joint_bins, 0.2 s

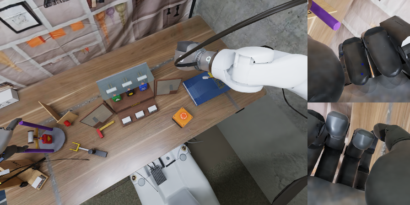R joints -6 -67 -38 -122 -55 30 61, 593 -277 305, 41 -65 -64, -84 -54 0, 0, tips -37 -156 230, -40 -161 231, -11 -127 172, 11 -127 167, 23 -134 139. L joints 36 47 -7 -80 69 -44 -18, 649 445 217, 40 34 -85, 91 -22 34, 92, tips -87 113 217, -89 226 215, -32 148 128, -13 151 125, 2 166 111. Camera 351 12 776, 29 -16 -94, -47 -88 0

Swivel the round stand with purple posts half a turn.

128 128 128 128 128 128 128 0 128 128 128 128 128 128 128 128 128 128 128 128 128 128 128 124 131 129 137 130 124 135 254 128 128 128 128 128 128 128 128 128 128 128 128 128 128 128
